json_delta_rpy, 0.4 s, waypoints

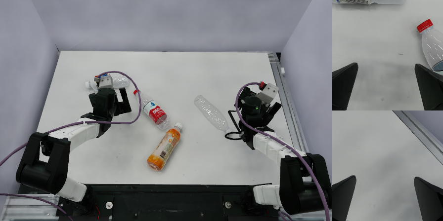R 368 -353 131, 81 -50 -32, -54 -84 -6, 92. L 394 225 87, 83 3 -55, 13 -98 14, 92. Camera -157 9 958, 51 0 -86, 0 -100 0

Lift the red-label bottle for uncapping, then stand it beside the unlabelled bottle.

{"right": {"position": {"x": 27.5, "y": 30.7, "z": 59.3}, "rotation": {"roll": 9.0, "pitch": 9.7, "yaw": -3.9}}, "left": {"position": {"x": 2.2, "y": -90.1, "z": -0.1}, "rotation": {"roll": -5.9, "pitch": 30.8, "yaw": 11.6}}}
